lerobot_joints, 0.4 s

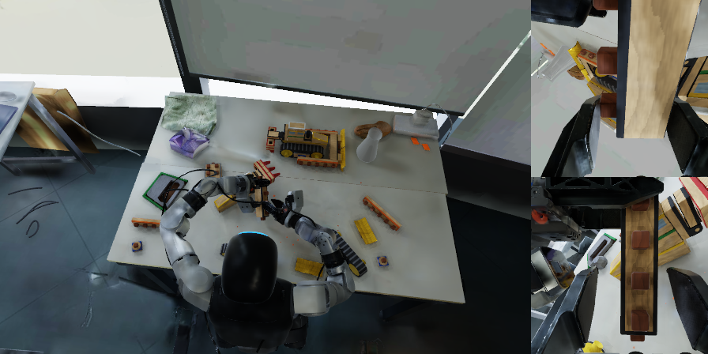R joints -27 -35 10 -20 94 44 -11, 322 -19 136, 62 76 -21, 48 -58 -66, 51. L joints -85 50 -63 17 37 -38 -33, 388 6 148, 47 -59 -66, 20 80 -57, 43. Camera -153 -39 1107, 51 3 -86, 7 -100 0
{"right_j1.pos": -26.9, "right_j2.pos": -35.1, "right_j3.pos": 9.7, "right_j4.pos": -20.2, "right_j5.pos": 94.4, "right_j6.pos": 44.4, "right_j7.pos": -10.6, "right_grip.pos": 62, "left_j1.pos": -84.8, "left_j2.pos": 49.9, "left_j3.pos": -63.2, "left_j4.pos": 16.8, "left_j5.pos": 37.0, "left_j6.pos": -38.2, "left_j7.pos": -33.2, "left_grip.pos": 52}

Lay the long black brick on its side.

{"right_j1.pos": -30.3, "right_j2.pos": -29.7, "right_j3.pos": 11.5, "right_j4.pos": -15.4, "right_j5.pos": 89.2, "right_j6.pos": 45.2, "right_j7.pos": -10.5, "right_grip.pos": 62, "left_j1.pos": -84.8, "left_j2.pos": 49.9, "left_j3.pos": -63.2, "left_j4.pos": 16.8, "left_j5.pos": 37.0, "left_j6.pos": -38.2, "left_j7.pos": -33.2, "left_grip.pos": 0}
